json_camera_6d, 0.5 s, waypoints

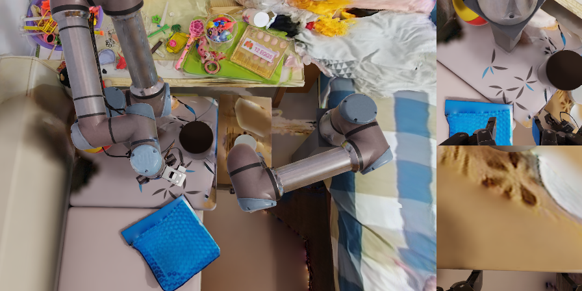R 132 221 1816, 2 -7 100, 100 7 -2, 88. L -200 90 1199, -4 18 98, 82 -56 14, 48. Camera 2004, 0 -26 -97
{"right": {"position": [0.132, 0.221, 1.816], "rotation": [0.069, -0.995, -0.076, 0.997, 0.070, -0.018], "gripper": 0.088}, "left": {"position": [-0.200, 0.090, 1.199], "rotation": [-0.574, -0.809, 0.125, 0.818, -0.559, 0.135], "gripper": 0.048}}

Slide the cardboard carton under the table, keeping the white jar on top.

{"right": {"position": [0.128, 0.183, 1.826], "rotation": [0.068, -0.995, -0.069, 0.997, 0.069, -0.019], "gripper": 0.088}, "left": {"position": [-0.200, 0.090, 1.199], "rotation": [-0.566, -0.814, 0.131, 0.823, -0.550, 0.139], "gripper": 0.049}}
